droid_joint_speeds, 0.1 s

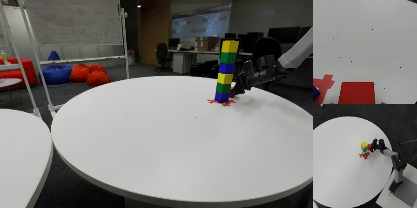R joints -34 122 69 19 -40 -22, 476 -209 26, 88 17 -43, 18 -98 -2, 74. Camera 151 660 303, 69 -61 -39, -66 -75 -1

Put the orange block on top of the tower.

[0.00, -0.01, -0.01, 0.00, 0.00, 0.00, 0.00]
